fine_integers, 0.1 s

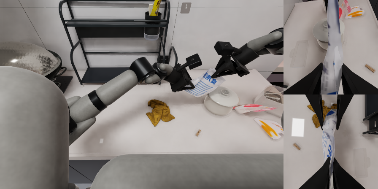R 459 -225 244, 12 52 -85, 99 3 16, 3. L 462 -148 195, 12 -84 -53, -99 -5 -14, 29. Base. Camera 62 58 550, 69 0 -72, 0 -100 0
45911,-22482,24371,-18884,-20399,-6940,344,46199,-14786,19474,16256,-16759,10493,2885,0,0,0

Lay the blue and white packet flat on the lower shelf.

45860,-22426,24463,-18834,-20433,-6964,0,46233,-14834,19507,16260,-16755,10492,0,0,-2,-1
